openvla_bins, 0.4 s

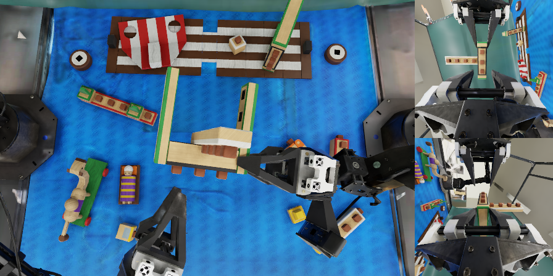R 53 35 409, -97 -13 -20, 21 -1 -98, 31. L -43 89 390, 40 -91 12, -21 3 98, 46. Camera 678, 0 -20 -98

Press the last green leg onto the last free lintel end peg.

152 125 122 127 146 107 0 125 124 98 90 130 134 191
